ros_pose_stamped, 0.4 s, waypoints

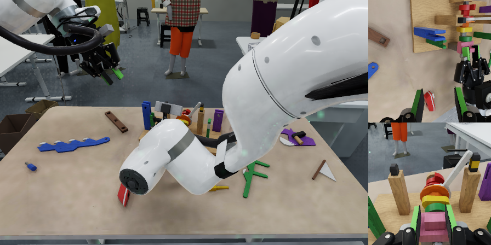R 501 12 107, 93 -25 -26, -26 -97 0, 36. L 553 217 259, -11 -52 -85, -12 -84 53, 44. Camera -75 5 557, 79 -3 -61, -2 -100 2
right_pose: {position: {x: 0.5007, y: 0.0122, z: 0.1070}, orientation: {x: 0.787, y: -0.102, z: 0.604, w: 0.079}}
right_gripper: {position: 0.0363}
left_pose: {position: {x: 0.5525, y: 0.2173, z: 0.2586}, orientation: {x: 0.958, y: -0.075, z: -0.035, w: 0.274}}
left_gripper: {position: 0.0440}

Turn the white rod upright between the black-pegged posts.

right_pose: {position: {x: 0.4633, y: 0.0159, z: 0.1236}, orientation: {x: 0.793, y: -0.103, z: 0.596, w: 0.071}}
left_pose: {position: {x: 0.5566, y: 0.1866, z: 0.2488}, orientation: {x: 0.948, y: -0.167, z: -0.009, w: 0.271}}
left_gripper: {position: 0.0216}
